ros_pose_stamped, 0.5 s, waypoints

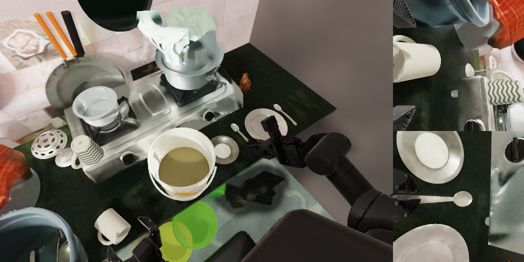R 383 -386 52, 64 0 -76, 0 -100 0, 10. L 364 201 96, 89 31 -33, 27 -95 -15, 108. Camera 163 46 819, 45 -30 -84, -56 -83 0
right_pose: {position: {x: 0.3832, y: -0.3862, z: 0.0517}, orientation: {x: -0.939, y: -0.002, z: -0.343, w: 0.001}}
right_gripper: {position: 0.0099}
left_pose: {position: {x: 0.3640, y: 0.2015, z: 0.0963}, orientation: {x: -0.813, y: -0.069, z: -0.561, w: 0.142}}
left_gripper: {position: 0.1080}

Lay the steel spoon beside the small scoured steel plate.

right_pose: {position: {x: 0.3836, y: -0.3865, z: 0.0521}, orientation: {x: -0.939, y: -0.002, z: -0.344, w: 0.001}}
right_gripper: {position: 0.0000}
left_pose: {position: {x: 0.3365, y: 0.2036, z: 0.0681}, orientation: {x: -0.809, y: -0.123, z: -0.554, w: 0.151}}
